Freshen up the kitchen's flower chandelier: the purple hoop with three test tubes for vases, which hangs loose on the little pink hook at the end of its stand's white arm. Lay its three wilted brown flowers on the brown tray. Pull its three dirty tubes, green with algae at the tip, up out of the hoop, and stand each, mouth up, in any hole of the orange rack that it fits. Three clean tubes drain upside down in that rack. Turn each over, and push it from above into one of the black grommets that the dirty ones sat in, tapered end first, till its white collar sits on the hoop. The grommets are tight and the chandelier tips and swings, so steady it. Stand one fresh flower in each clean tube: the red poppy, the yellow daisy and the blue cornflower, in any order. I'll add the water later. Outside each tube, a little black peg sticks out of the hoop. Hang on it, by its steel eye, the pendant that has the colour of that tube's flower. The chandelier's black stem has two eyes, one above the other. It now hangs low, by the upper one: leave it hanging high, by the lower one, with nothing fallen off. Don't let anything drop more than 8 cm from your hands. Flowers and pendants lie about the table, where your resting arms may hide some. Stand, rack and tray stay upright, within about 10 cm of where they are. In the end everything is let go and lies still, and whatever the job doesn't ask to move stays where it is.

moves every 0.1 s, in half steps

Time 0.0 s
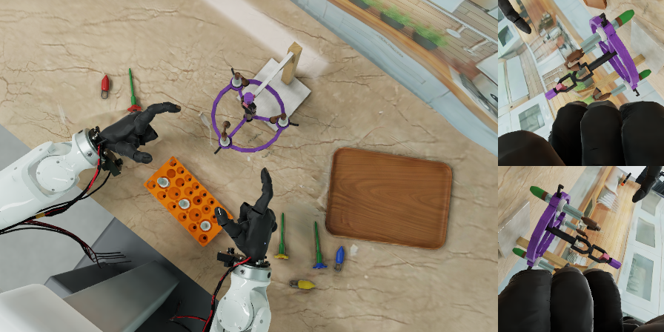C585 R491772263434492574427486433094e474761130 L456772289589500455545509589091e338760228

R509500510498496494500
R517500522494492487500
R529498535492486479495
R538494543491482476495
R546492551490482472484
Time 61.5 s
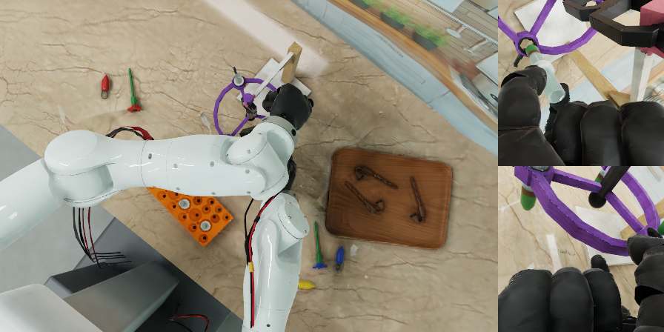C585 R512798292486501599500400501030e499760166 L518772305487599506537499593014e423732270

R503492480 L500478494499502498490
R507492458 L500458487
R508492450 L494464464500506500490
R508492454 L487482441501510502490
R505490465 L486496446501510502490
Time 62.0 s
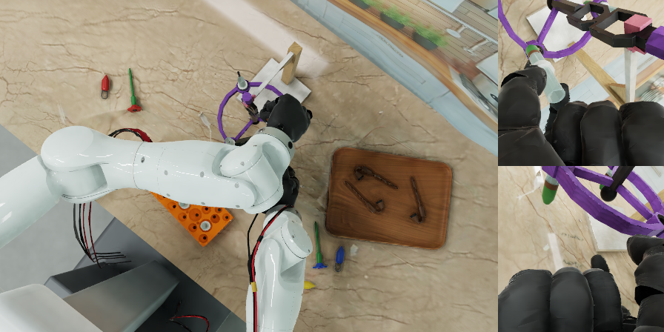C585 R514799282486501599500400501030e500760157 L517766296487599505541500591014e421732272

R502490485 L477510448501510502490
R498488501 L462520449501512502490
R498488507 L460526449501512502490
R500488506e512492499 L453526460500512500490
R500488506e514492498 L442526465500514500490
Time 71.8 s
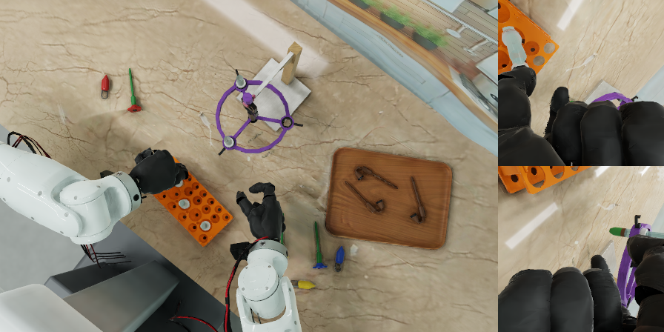C585 R497793263431529566436434462030e519737140 L452787274486598511575503567026e353738283

R481494478503476474500
R481494478503476474500
R483494478503478474500
R483494476503478474500
R483494476502476472500
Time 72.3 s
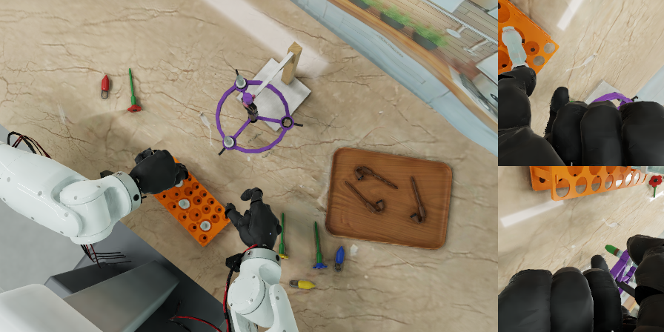C585 R492791258427545551431452445030e521731137 L452787274486598511575503567026e353738283

R483494478503476474500
R483494478505478474500
R483494478503478474500
R479494477503476474500
R481494478505476474500
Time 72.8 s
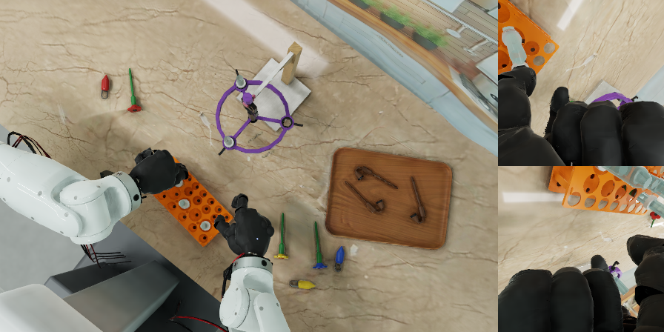C585 R487789252431561538436471429030e523727136 L452787274486598511575503567026e353738283

R481496476503476474500
R483496478503478474500
R482494480503478474500
R479498479503476474500
R480498481503476474500
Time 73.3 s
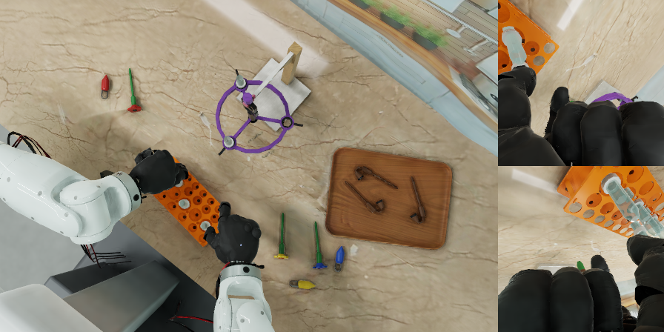C585 R481789247441577526448489415030e524723134 L452787274486598511575503567026e353738283

R480504483503478476500
R482506487502482479500
R486508489502488485500
R489506497502492491500
R491510498500494494500
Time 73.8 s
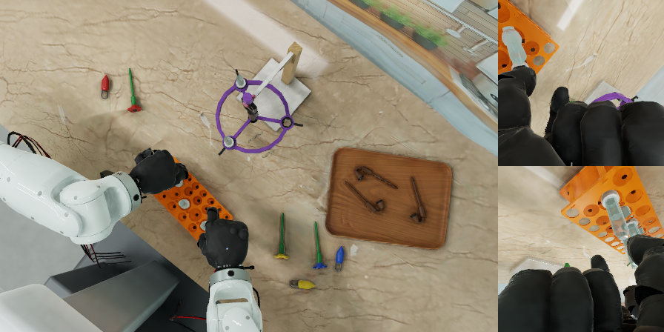C585 R478790245450584520459497409030e524723135 L452787274486598511575503567026e353738283

R491510498502494493500
R491512498502494491500
R493514498500494494500
R498510499
R502504501
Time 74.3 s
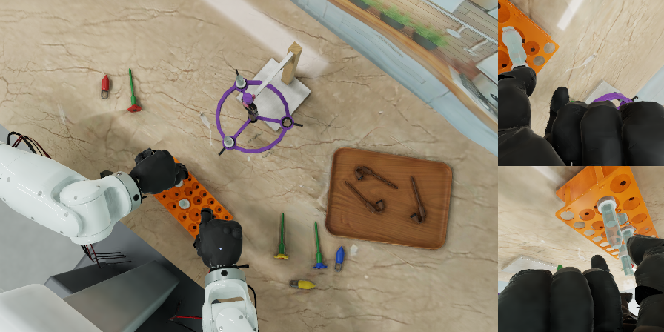C585 R475792244453586519463500407030e524725136 L452787274486598511575503567026e353738283

hold
hold
R504502501
R504502499
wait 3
R499514502
R495522506
R493526504
R494516502
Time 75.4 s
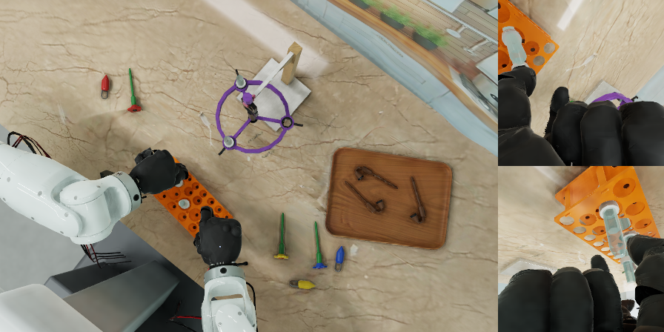C585 R475796245454587519463500407030e523727137 L452787274486598511575503567026e353738283

R494514502
R494514502
R492514502
R492514502
R490514503
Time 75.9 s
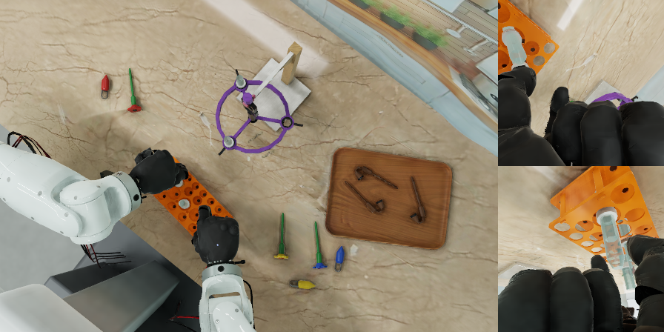C585 R474799246454587519463500407030e523729138 L452787274486598511575503567026e353738283

R494510502
R498504499
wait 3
R498502499
hold
R498502501500500500469
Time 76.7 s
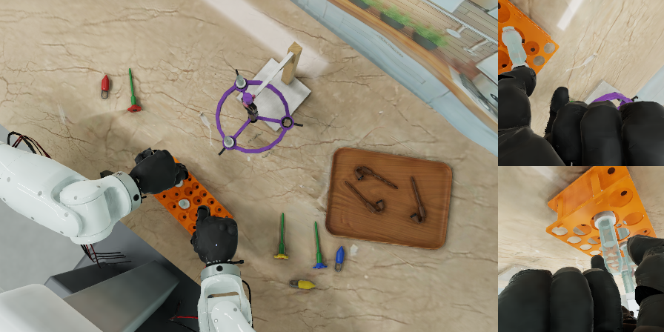C585 R473800246454587519463500407022e523730139 L452787274486598511575503567026e353738283

R498500501500500500469
R500500500500500500489
R500502500500500500489
R500502500500500500489
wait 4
R500486500 L508492500498500492500
R500474500 L516484499494500487500
R501444504 L523474500492498479500
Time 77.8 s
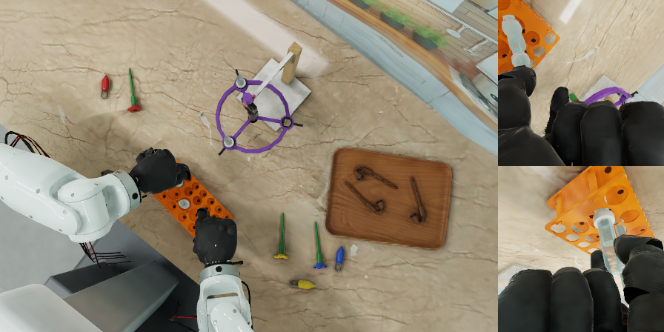C585 R473797245453587518463499407014e523729138 L455785274493599508575500566026e352738283

R502424506 L530464502490496474500
R504412507502502508490 L530462502489496470500
R507410508501506518490 L530460502489496470500
R516432512501508525490 L527460500487496470500
R521456515500508529490 L530458502489496470500
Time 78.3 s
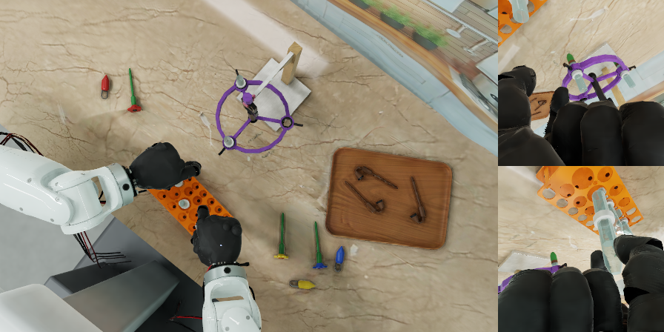C585 R473780246440578519460491409014e525721135 L463774273521598498571486569026e347737281

R528480519499510532490 L530460504489494470505
R531492522499510532490 L530460502487496470505
R533504522499510532490 L530460502489496470500
R534508523499512534490 L530460504489494470500
R537512529499512534490 L531464499487496470500
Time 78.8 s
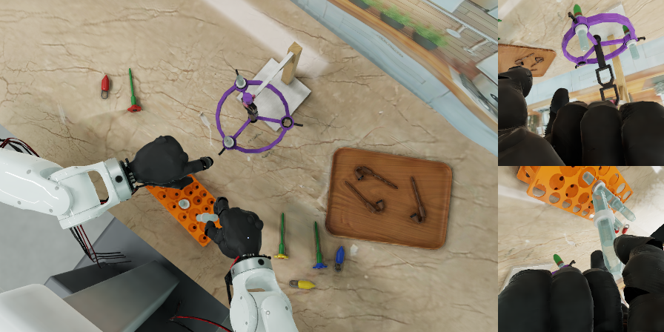C585 R480779251420556524457476413014e525722135 L472763273548587489563475573030e345740278

R539514533499510532490 L532462501487496470500
R544516535499512532490 L534468501487496470500
R545518539497512534490 L539472497489496470500e513544467
R548520542497512534490 L542496494489498476500e523550464
R549520546499512534490 L543514492491498482500
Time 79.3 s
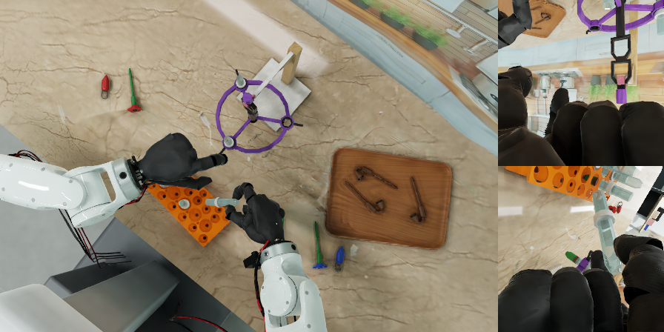C585 R490785260409529531459460418014e524730141 L482756273569571483553467578030e347748272

R550518550499512534490 L526514495495498491500
R550516550499512534490 L509508495
R549512548499512534490
R549510546499514534490
R544504544499512532490
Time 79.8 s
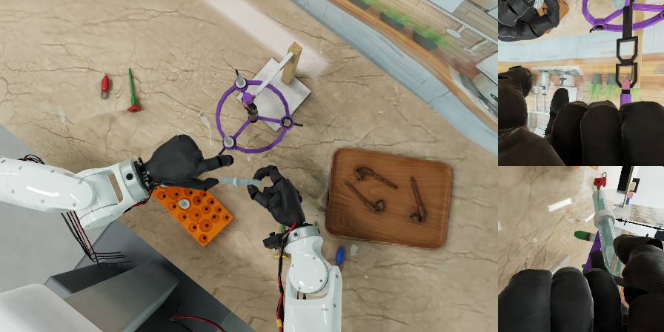C585 R502789271409500541466445424014e521739151 L484758272570569483552466578030e349750270

R536502537499512534490
R529494529501512533490
R523492521501510533490
R511484509500508535490
R502478501500508535490
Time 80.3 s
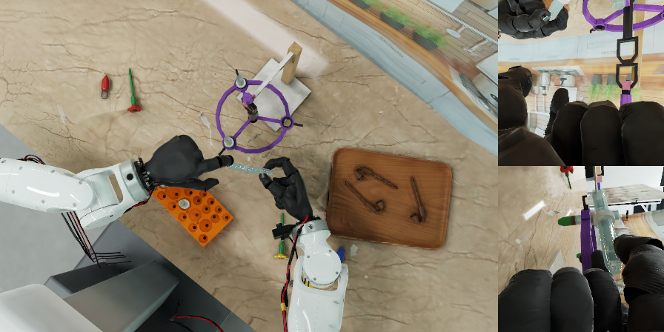C585 R507787276417472549478436427014e518744156 L484758272570569483552466578030e349751270

R493472490500508535490
R484468482500508535490
R478464475500506535490
R478464473499506534490
R484476482499502519490
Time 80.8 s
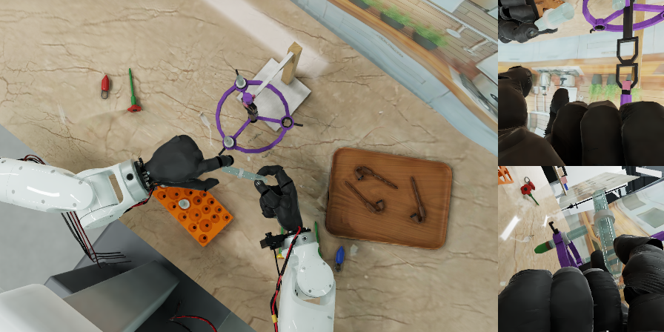C585 R504780271433450554494431428014e516745149 L484758272570569483552466578030e349751270

R487478485501502516490
R490472486500504523490
R487476485500504521490
R491484490501502512490
R494484493500502513490
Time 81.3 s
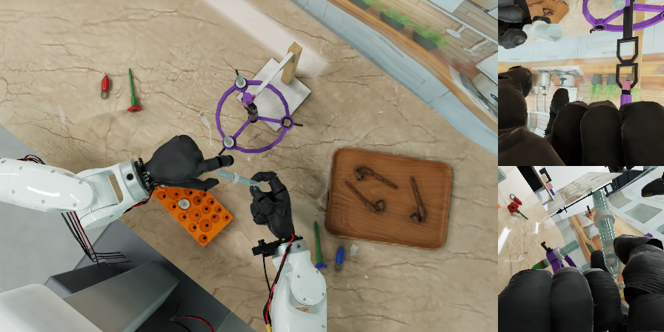C585 R501776268443440557503430429014e515744145 L484758272570569483552466578030e349751270

R496482495501504516490
R496482495501504516490
R496484495501504516490
R499482498501504518490
R502484499500504523490
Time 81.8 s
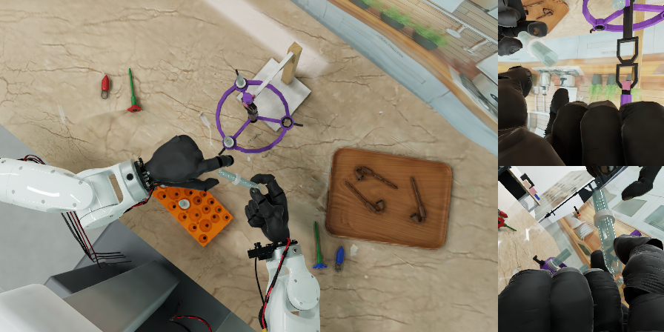C585 R501773267456432559511431429014e514745142 L484758272570569483552466578030e349751270

R501488502500502515490
R498492501
R501492502
R501494502
R501494502
R501494502
R501494502
R501494502
R501494502
R500496500
hold
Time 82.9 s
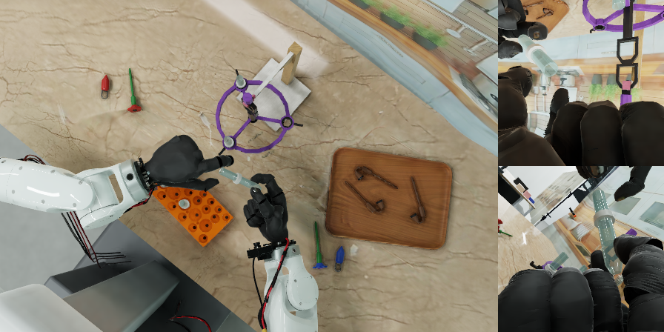C585 R501772267459430559514431429014e513745142 L484758272570569483552466578030e350751270

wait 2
L506510498498500499500
L512518497
L513522496497500497500
L510512497
L508512498
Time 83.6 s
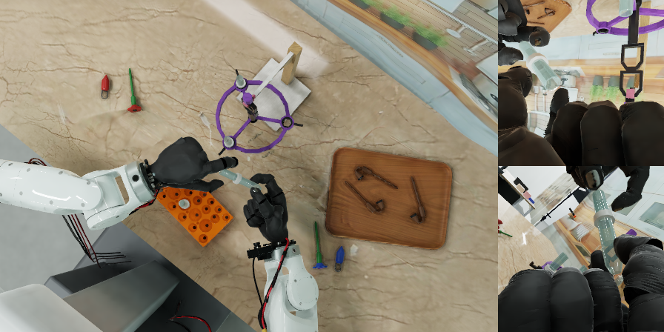C585 R501772267459430559514431429014e513745142 L486761272572567482552466579030e351753268

L508510498
L510510497
L512508497
L512508499
L506504500
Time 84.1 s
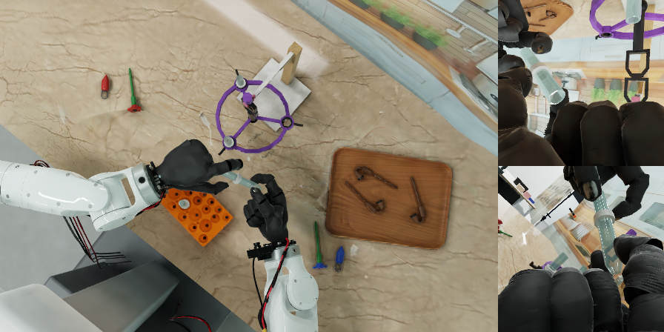C585 R501772267459430559514431429014e513745142 L488764271572567481552467579030e353754267

hold
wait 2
L502498501
L502496501
L500498500500500500469
L500500500500500500469
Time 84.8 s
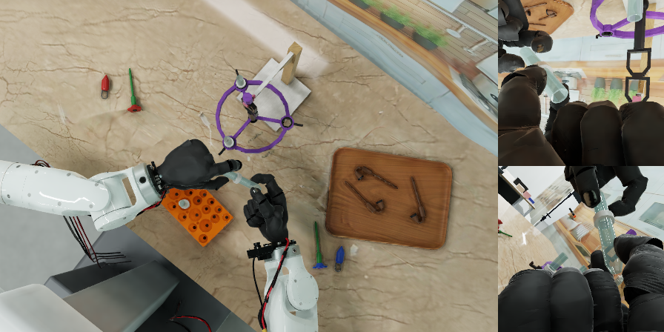C585 R501771267459430559514431429014e513745142 L489763271572567481552466579014e354754267

L500500500500500500489
L501500502500500500489
L501500502500500500489
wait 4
R498500501500500500520
R498500501500500500520
R500500500500500500513
hold
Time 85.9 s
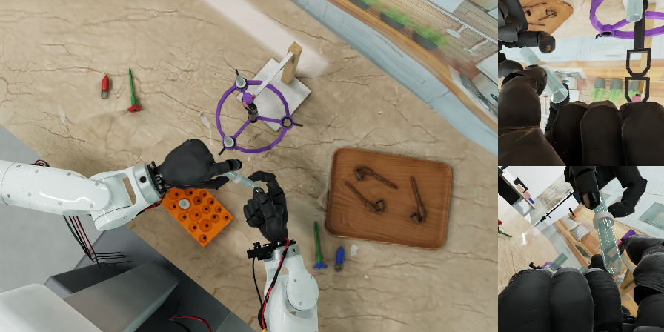C585 R501771267459430559514431429028e513745142 L489764271572567482552466579014e354754267

hold
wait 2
R509514489
R516528477
R525546470494504500500 L507500508502498508490
R527552469487506500500 L515500516504498515490
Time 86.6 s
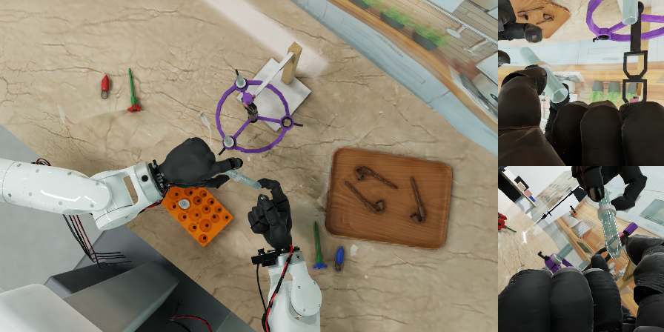C585 R504777263460431561513430430029e513745141 L489764272569570482552468579013e356754269

R521546488479508498500 L530490525510498520490
R516540506470512496500 L537488533512496526490
R504526520470512496500 L544482537512496528490
R499520525470512498500 L548478536513496530490
R498516528470512498500 L552482535513496530490
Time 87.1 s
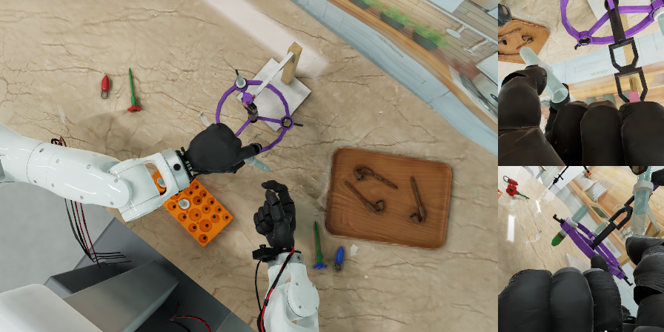C585 R508786266467452581504413450029e514742139 L498763281548587491557477579013e373748279

R498516528470512496500 L555484532515498529490
R498516530470510496500 L555492530515498531490
R497514532470510498500 L555496530515498529490e595466510
R497514532472512498505 L553498531515498529490e590466503
R495514533472512498505 L549500534511496532490
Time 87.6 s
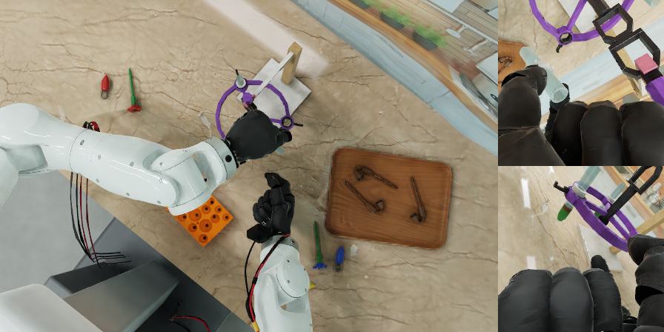C585 R510793273477479595496403478032e515743143 L510764289520598503560485578013e395739284

R495514535470512498500 L543496542513496532490
R495510539472510498500 L541492547513496530490
R493502527487504498500 L523494529507496517490
R495500524491504498500 L518498526506498515490
R500510521487506498500 L515508531508498521490
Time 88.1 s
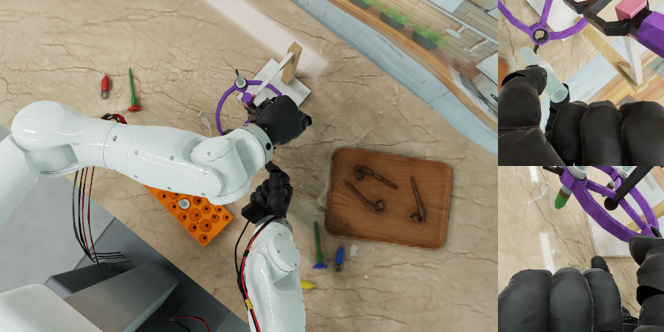C585 R509795280485497599493400496033e514747152 L517764298499599511561492579013e410730283

R495504526489504499500 L516504533507496519490
R496502516494502500500 L511502518503498512490
R496500507 L505510511502498508490
L503516510502500508490
R498504499 L502518508502500506490
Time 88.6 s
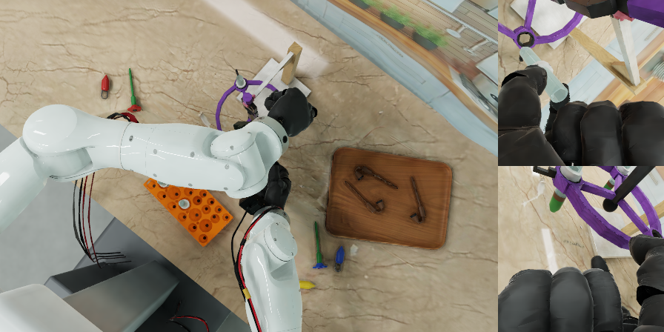C585 R509795282486501599493400500033e514749156 L519766302490599513560495580013e416726280

R499504498 L502514508504500505490
R499504498 L502514506504500505490
R499504498 L504514505502500506490
R499504498 L504514507
R499504498 L501508504
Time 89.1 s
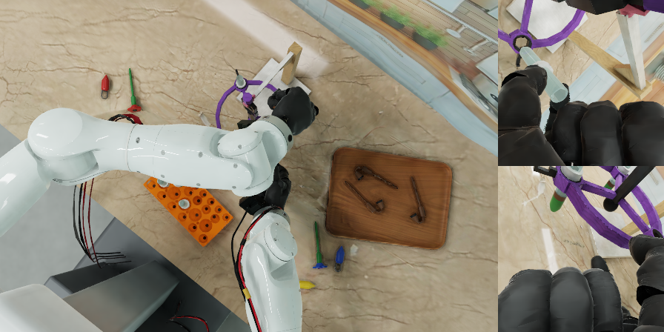C585 R509795282486501599493400500033e514749156 L520769304486598514560497580013e418726279

L498504501
hold
hold
L499504502
L499504502
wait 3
R498500513
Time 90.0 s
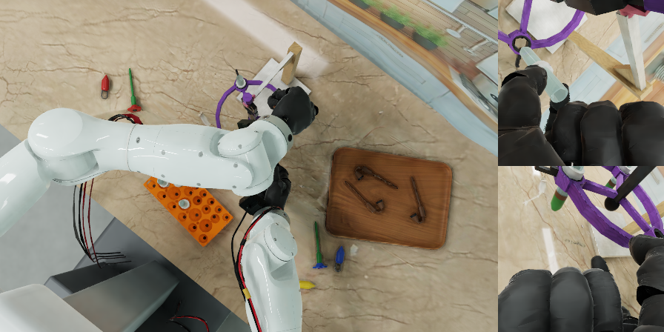C585 R509796283486501599493400500033e514749156 L520769304486598515560497580013e418726279

R496500522
R495498524
R498498513
R499498511
R498500513
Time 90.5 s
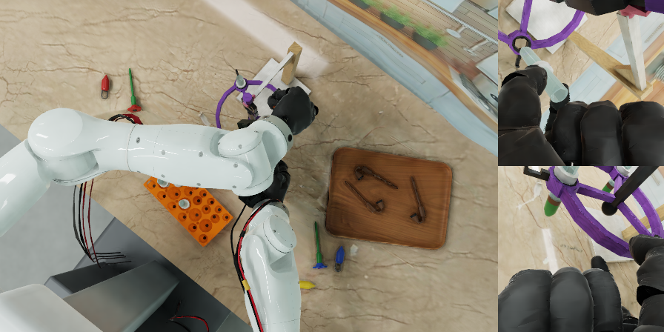C585 R508796286486501599493400500033e513750160 L520769304486598515560497580013e418726279

R496500516
R496500516
R498500513
R498498507500500500466
R499498502500500500466
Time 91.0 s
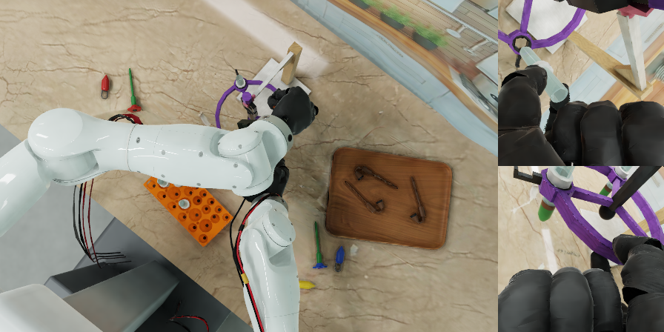C585 R508796289486501599493400500012e512750163 L520769304486598515560497580013e418726279

R498500501500500500491
R498500501500500500491
R498500501500500500491
hold
R500502500
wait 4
L499506498504498501490
L499512498
L498516494504500499490
L499510498506500498490
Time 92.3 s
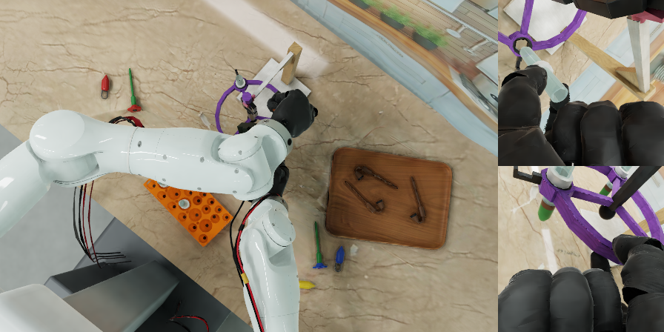C585 R508796289486501599493400500012e512750163 L520772303486597518560494580013e418727278

L499512498
L502512499
L502514499
L500512500
L500514500
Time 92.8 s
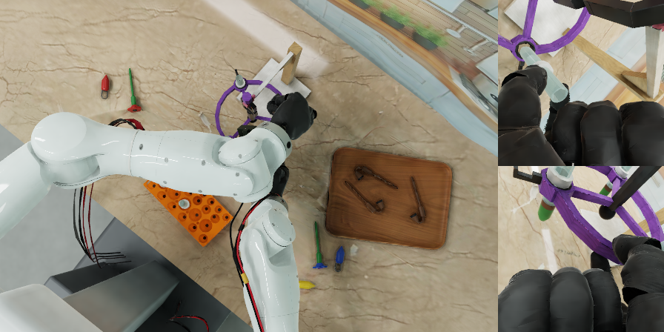C585 R508796289486501599493400500012e512750163 L520775303486597519560493580013e418729278

L500514500
L502514499
L502514499
L502508499
L499512498
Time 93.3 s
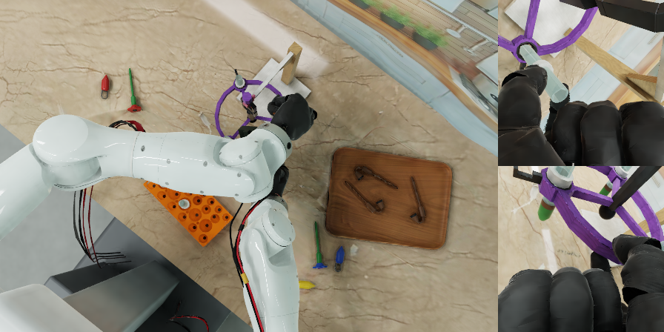C585 R508796289486501599493400500012e512750163 L520777303487597519560493580013e419730277

L498516499
L498522499
L498522499
L499514498
L499512498
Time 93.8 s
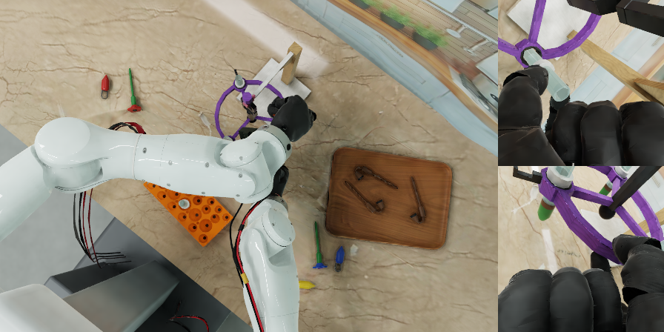C585 R508796289486501599493400500012e512751163 L520780303487597519560493580012e419731276

L500514500
L498518501
L498518501
L498520501
L498520499
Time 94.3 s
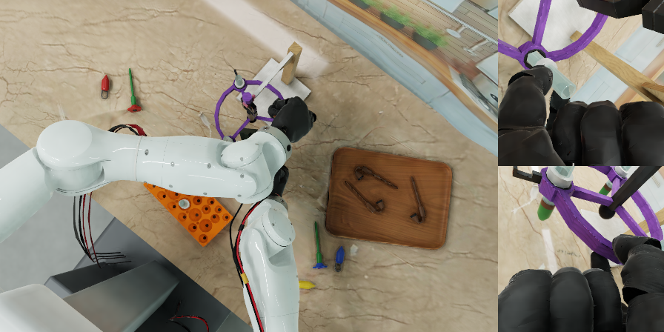C585 R508796289486501599493400500012e512751163 L521784303487597519560492580009e419732275

L498520499
L498520501
L496520501
L496520501
L496522501
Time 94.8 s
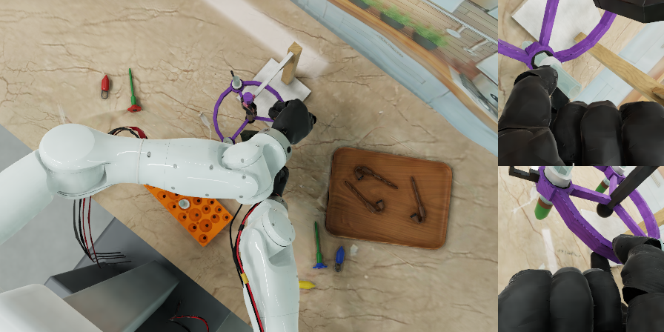C585 R508796289486501599493400500012e512751163 L521787302487597519560493580003e420733273

L496522501
L495512506
L495504512
L493504512
L500500500500500500500
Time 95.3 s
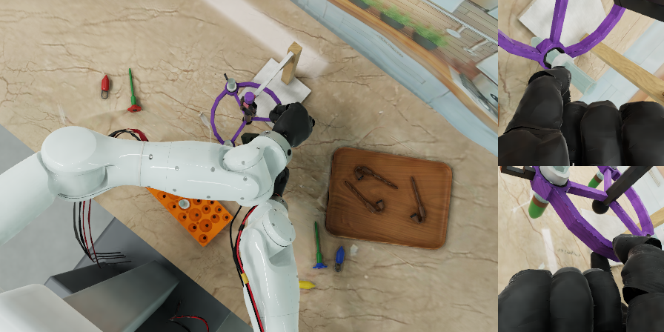C585 R508796289486501599493400500012e512750163 L522789302487597518561493579000e420734272

hold
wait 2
L499500502500500500532
L499500502500500500532
L500500500500500500519
hold
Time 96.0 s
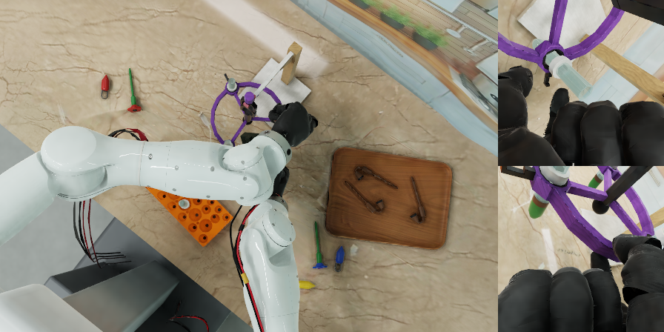C585 R508796289486501599493400500012e512750163 L521790302487597518561493579030e420734272

hold
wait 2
L501496504496500501500
L500494506493500504500
L499490511491500505500
L499490511489500505500
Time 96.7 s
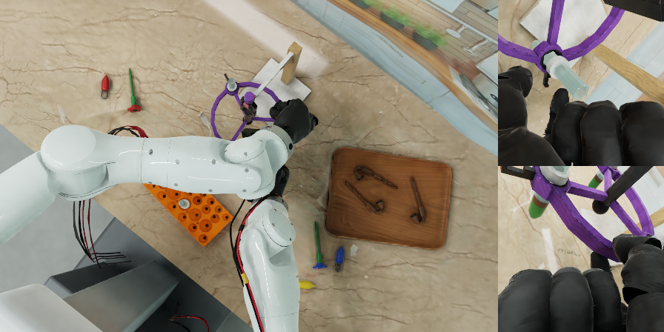C585 R508796289486501599493400500012e512750163 L521789303484598513561500579030e421733273

L500490513490500507500
L500490513492500507500
L497488511493498504500
L493490512494498502500
L494494508
